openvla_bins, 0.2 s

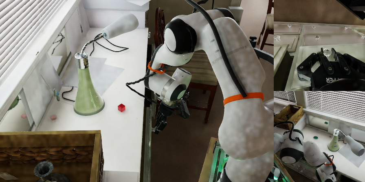R 100 197 1314, -33 84 43, 0 45 -89, 35. Camera 785, 0 -79 -62

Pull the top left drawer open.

148 129 127 128 128 128 1
